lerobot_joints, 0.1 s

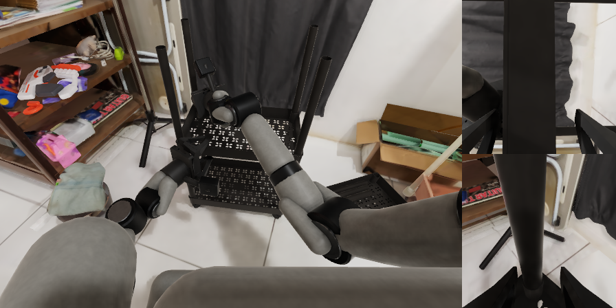R joints -13 -17 -29 -90 -4 43 -3, 660 158 344, 77 52 -38, 56 -83 1, 38. L joints 29 26 11 -131 -63 -37 -12, 490 124 298, 79 -61 -4, -4 1 -100, 69. Torso joints 0. Base. Camera 65 62 719, 70 0 -72, 0 -100 0
{"right_j1.pos": -13.0, "right_j2.pos": -16.5, "right_j3.pos": -28.5, "right_j4.pos": -90.0, "right_j5.pos": -4.0, "right_j6.pos": 42.7, "right_j7.pos": -3.4, "right_grip.pos": 43, "left_j1.pos": 28.7, "left_j2.pos": 26.1, "left_j3.pos": 11.0, "left_j4.pos": -130.6, "left_j5.pos": -62.6, "left_j6.pos": -36.9, "left_j7.pos": -11.6, "left_grip.pos": 76, "t1.pos": 0.0, "forward.pos": 0.0, "left.pos": 0.0, "turn_left.pos": 0.0}

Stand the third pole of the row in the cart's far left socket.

{"right_j1.pos": -11.6, "right_j2.pos": -14.1, "right_j3.pos": -30.0, "right_j4.pos": -97.6, "right_j5.pos": -2.7, "right_j6.pos": 46.5, "right_j7.pos": -2.6, "right_grip.pos": 44, "left_j1.pos": 28.7, "left_j2.pos": 26.4, "left_j3.pos": 11.2, "left_j4.pos": -131.2, "left_j5.pos": -61.9, "left_j6.pos": -36.9, "left_j7.pos": -12.0, "left_grip.pos": 78, "t1.pos": 0.0, "forward.pos": 0.0, "left.pos": 0.0, "turn_left.pos": 0.0}
